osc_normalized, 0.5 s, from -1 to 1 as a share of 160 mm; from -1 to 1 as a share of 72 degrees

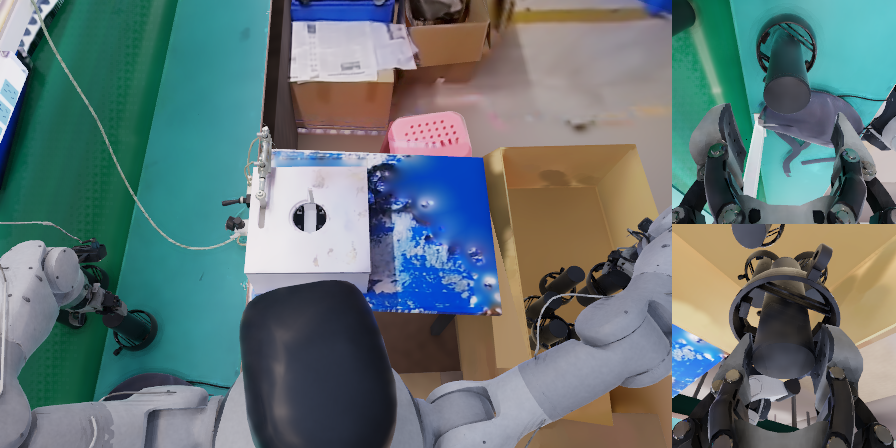R 330 -679 149, -1 0 -100, -71 -71 0, 52. L 232 469 217, -1 -1 -100, 7 -100 1, 80. Camera -37 -38 1181, 44 1 -90, 0 -100 -1

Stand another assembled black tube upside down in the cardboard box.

[-0.001, -0.001, -0.546, 0.002, 0.001, 0.000, 0.50, 0.001, 0.002, -0.095, 0.000, -0.001, -0.204, -0.29]
